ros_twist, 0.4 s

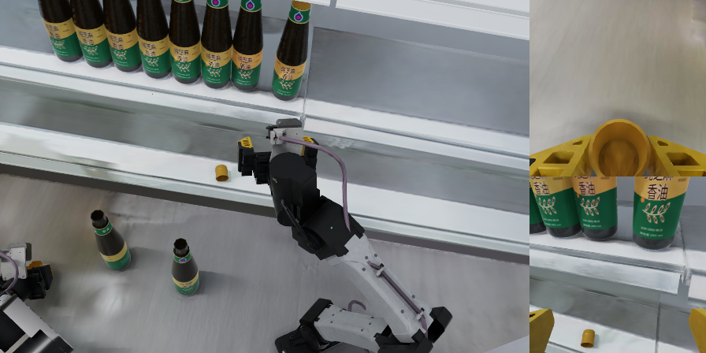R 311 -208 431, 94 -27 -21, -27 -96 -1, 93. L 409 340 44, 69 -32 -65, -32 -94 13, 33. Camera -130 81 1108, 46 -30 -84, -41 -91 10

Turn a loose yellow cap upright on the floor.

right_twist: {linear: {x: -0.057, y: 0.079, z: -0.102}, angular: {x: 0.03, y: 0.01, z: 0.15}}
right_gripper: {position: 0.094}
left_twist: {linear: {x: -0.035, y: -0.003, z: 0.016}, angular: {x: 0.12, y: 0.43, z: 0.08}}
left_gripper: {position: 0.000}
